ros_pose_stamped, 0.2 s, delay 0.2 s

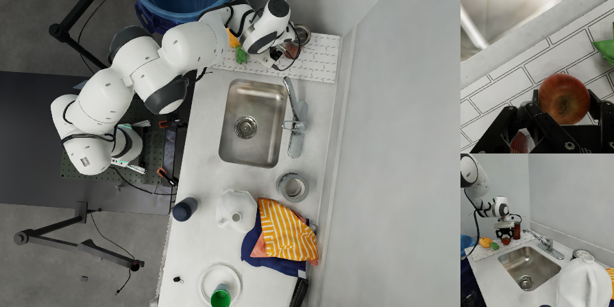R 566 426 34, -2 1 -100, -83 56 2, 62. Camera 468 -71 1131, -2 6 -100, 100 7 -1
pose: {position: {x: 0.5661, y: 0.4262, z: 0.0336}, orientation: {x: 0.471, y: -0.882, z: -0.010, w: 0.007}}
gripper: {position: 0.0624}

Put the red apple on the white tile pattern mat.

pose: {position: {x: 0.5715, y: 0.4281, z: 0.0324}, orientation: {x: 0.460, y: -0.888, z: 0.000, w: 0.000}}
gripper: {position: 0.0226}
